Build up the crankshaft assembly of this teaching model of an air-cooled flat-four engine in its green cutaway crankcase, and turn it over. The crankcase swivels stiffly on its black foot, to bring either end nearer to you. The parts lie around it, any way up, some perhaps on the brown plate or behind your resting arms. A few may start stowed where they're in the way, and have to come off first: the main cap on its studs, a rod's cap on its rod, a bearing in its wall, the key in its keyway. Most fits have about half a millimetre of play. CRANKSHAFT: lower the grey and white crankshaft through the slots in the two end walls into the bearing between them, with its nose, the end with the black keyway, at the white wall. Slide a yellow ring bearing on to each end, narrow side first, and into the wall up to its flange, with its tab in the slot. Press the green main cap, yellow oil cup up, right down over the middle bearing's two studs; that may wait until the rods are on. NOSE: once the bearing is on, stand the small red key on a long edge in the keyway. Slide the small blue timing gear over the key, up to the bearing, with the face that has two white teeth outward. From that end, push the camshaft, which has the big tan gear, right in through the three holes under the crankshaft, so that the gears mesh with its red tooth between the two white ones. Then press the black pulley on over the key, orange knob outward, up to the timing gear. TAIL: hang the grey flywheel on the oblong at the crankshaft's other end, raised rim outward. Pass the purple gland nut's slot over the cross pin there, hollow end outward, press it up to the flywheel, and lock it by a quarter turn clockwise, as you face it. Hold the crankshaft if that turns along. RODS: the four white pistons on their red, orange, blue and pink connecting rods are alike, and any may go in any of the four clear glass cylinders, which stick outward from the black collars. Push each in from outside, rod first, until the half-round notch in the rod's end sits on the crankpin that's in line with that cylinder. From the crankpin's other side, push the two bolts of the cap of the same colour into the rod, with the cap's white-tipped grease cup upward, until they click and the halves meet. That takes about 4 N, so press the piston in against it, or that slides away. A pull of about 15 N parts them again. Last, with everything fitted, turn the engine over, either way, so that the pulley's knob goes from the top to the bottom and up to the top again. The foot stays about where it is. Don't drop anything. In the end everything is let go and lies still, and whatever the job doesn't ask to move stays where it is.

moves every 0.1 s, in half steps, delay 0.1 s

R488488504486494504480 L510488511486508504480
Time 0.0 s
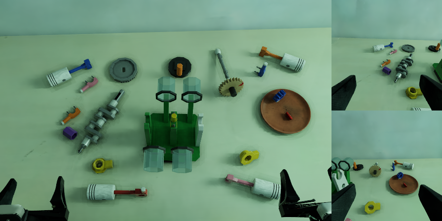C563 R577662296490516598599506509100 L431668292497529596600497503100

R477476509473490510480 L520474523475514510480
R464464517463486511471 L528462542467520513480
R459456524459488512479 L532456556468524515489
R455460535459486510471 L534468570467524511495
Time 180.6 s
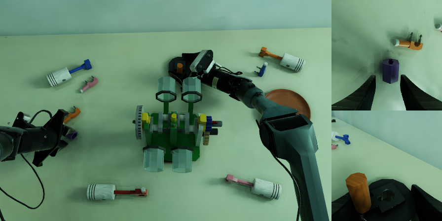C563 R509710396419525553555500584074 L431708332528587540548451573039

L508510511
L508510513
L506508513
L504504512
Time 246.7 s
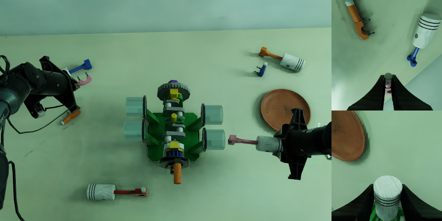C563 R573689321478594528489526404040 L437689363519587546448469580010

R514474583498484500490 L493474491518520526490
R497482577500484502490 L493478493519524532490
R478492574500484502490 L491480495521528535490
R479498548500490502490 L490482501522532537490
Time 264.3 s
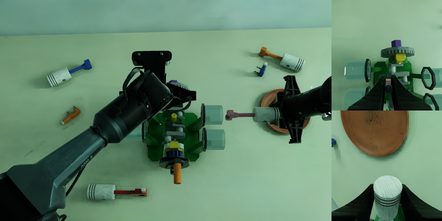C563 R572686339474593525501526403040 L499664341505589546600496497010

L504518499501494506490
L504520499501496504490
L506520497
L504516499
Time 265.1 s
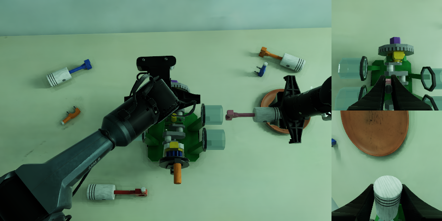C563 R572686339474593525501526403040 L500667340503589546600496500010

L498508502
L498506502
L498504500
hold
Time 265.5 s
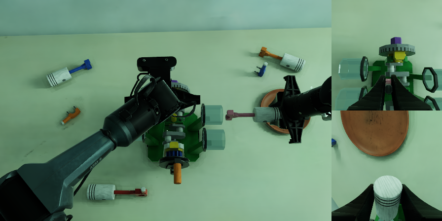C563 R572686339474593525501526403040 L500668341502588547600498500010

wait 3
R500500500502500500490
R498500500506500501490
R492500499
R488500498
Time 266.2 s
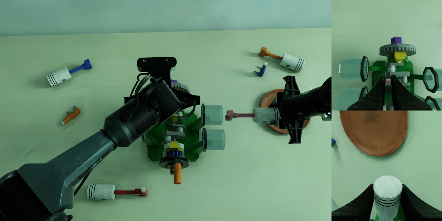C563 R572686339474593525500526403040 L500668341502588547600498500010

R490496501
R488494502
R486494502
R484496500
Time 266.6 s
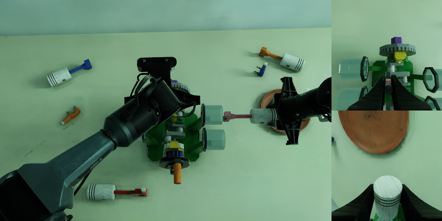C563 R570687339473593525501526404040 L500668341502588547600498500010

R484496500
R484496500
R484496500
R488496500
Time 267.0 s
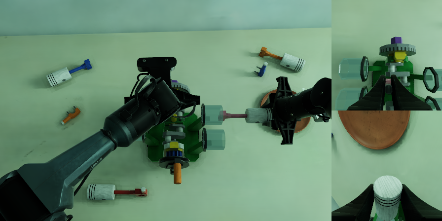C563 R567686339473593525501527404040 L500668341502588547600498500010

R490496501
R488496502
R488496502
R486496502
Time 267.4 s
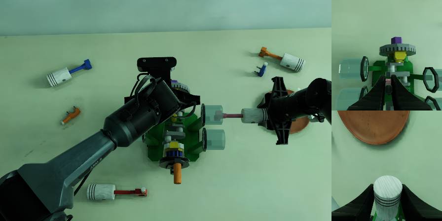C563 R564686339473593525500526404040 L500668341502588547600498500010

R486494502
R486494502
R486494502
R486494504
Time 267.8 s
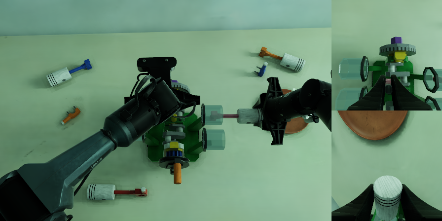C563 R561687338473593525500526403040 L500668341502588547600498500010

R492494503
R490494503
R488494504
R486494504
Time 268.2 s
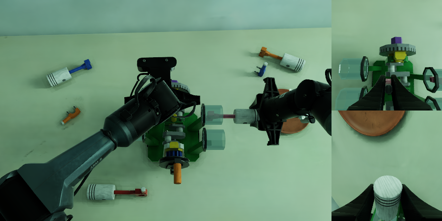C563 R559687338473593525500526403040 L500668341502588547600498500010

R486494504
R485494506
R485494506
R485494506
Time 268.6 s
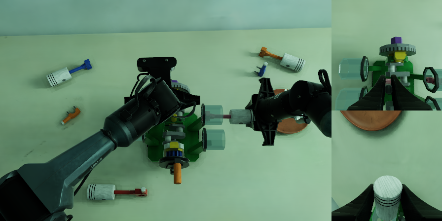C563 R556686338473593525500526403040 L500668341502588547600498500010

R485494506
R485496506
R485496506
R485498506
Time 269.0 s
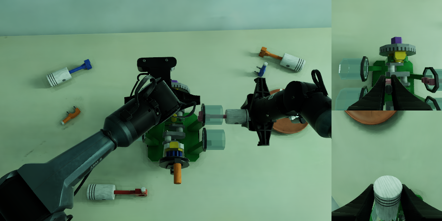C563 R553686338473593525500526404040 L500668341502588547600498500010

R489498508
R495498509
R501498508
R501498508
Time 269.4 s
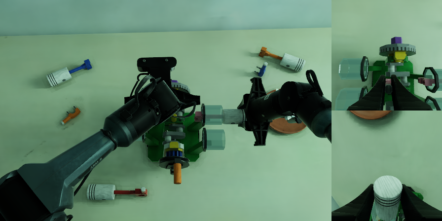C563 R551686338473593525500526404040 L500668341502588547600498500010

R503500508
R503500508
R503500506
R501500504
hold
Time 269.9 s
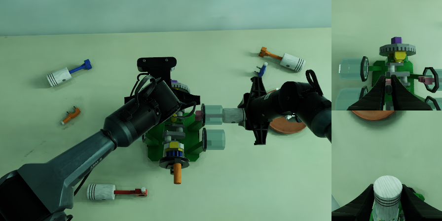C563 R551686339474593527500528404040 L500668341502588547600498500010

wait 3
R498498500
R496498501
R490500499
R486500500
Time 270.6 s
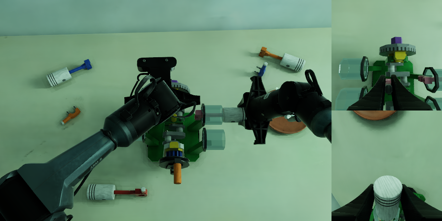C563 R551686339474593527501528404040 L500668341502588547600498500010

R488500500
R488500500
R486500500
R490500499
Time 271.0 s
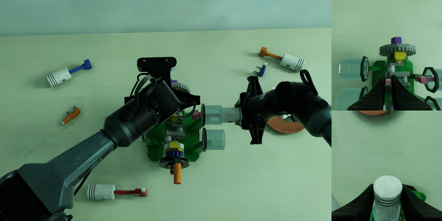C563 R549686339474593527500528404040 L500668341502588547600498500010

R488500500
R486500500
R488500500
R488500500
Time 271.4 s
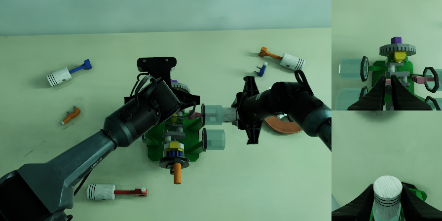C563 R547686339474593527501528404040 L500668341502588547600498500010

R488500500
R490500499
R492500499
R496500501500498500490
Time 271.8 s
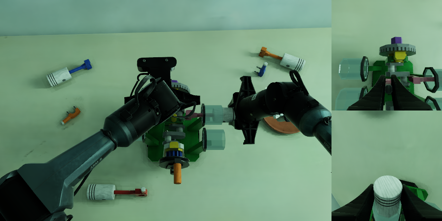C563 R545686339474593527501528404040 L500668341502588547600498500010

R496500501
R498500498500502500490
hold
R498500498500506502490
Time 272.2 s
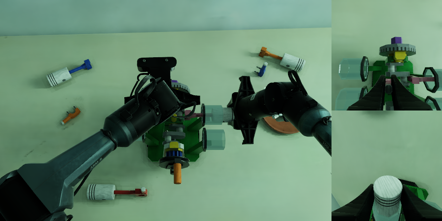C563 R544686339474593527501528404040 L500668341502588547600498500010

R498500498500504500490
R498500498500500500490
R492500499
R486500500
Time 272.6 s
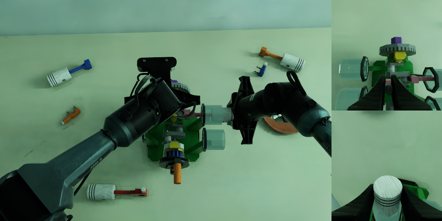C563 R544686339475593527499528404040 L500668341502588547600498500010

R484500500
R484500500
R482500501
R484500500
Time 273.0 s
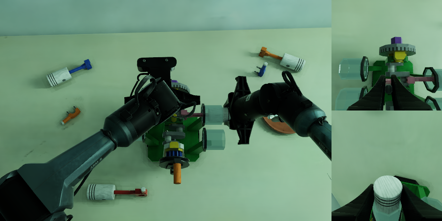C563 R542686339474593527500528404040 L500668341502588547600498500010

R488500500
R494500499
R494500499
R494500499
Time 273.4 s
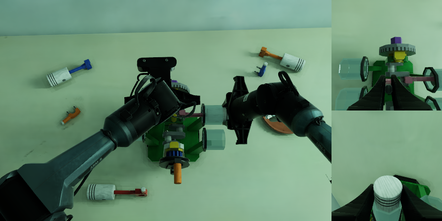C563 R541686339475593528500528404040 L500668341502588547600498500010

R494500499
R494500499
R494500499
R494500499
R500500500
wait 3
L500504502498498502490
L500506502
L502508502
L500508502
L500508502
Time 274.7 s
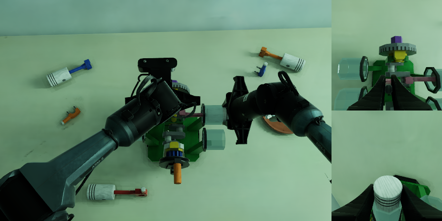C563 R541686339475593527500528404040 L500669341501589546600499500010

L500510502
L500514502
L502520502
L502518502
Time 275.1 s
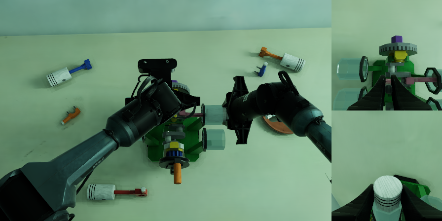C563 R541686339475593527500528404040 L500670341501589546600499501010

L502518502
L502518500
L502516500
L502518502
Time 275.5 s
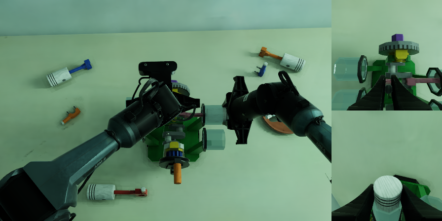C563 R541686339475593527500528404040 L500672341501589546600499501010

L502520502
L500516502
L500518502
L502518502
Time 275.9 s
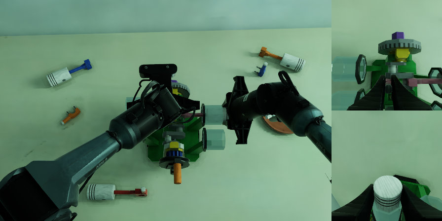C563 R541686339475593527500528404040 L500675341501589546600499501010

L502516502
L500512502
L502508502
L503506504
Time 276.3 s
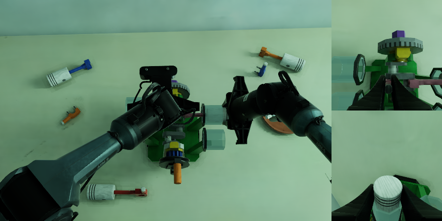C563 R541686339475593527500528404040 L500676341501589546600499501010

L501506506
L501504506
L503502506
L505500505
